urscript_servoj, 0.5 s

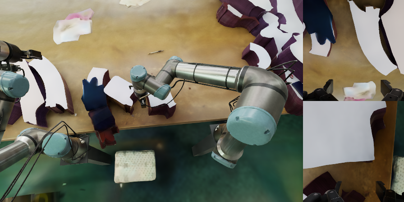R joints 140 -77 107 -119 -90 -44, 237 29 134, 0 0 -100, -100 -8 0, 64. L joints 72 -127 113 -104 -81 -16, 375 529 430, 49 0 -87, -1 100 0, 87. Camera -180 3 1058, 41 -3 -91, -9 -100 -1
servoj([2.4510, -1.3514, 1.8588, -2.0795, -1.5717, -0.7698]) # right
rq_move(68) # right
servoj([1.2560, -2.2113, 1.9654, -1.8167, -1.4199, -0.2865]) # left
rq_move(0) # left

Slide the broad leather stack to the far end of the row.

servoj([2.4514, -1.2337, 1.9427, -2.2637, -1.5885, -0.7811]) # right
rq_move(67) # right
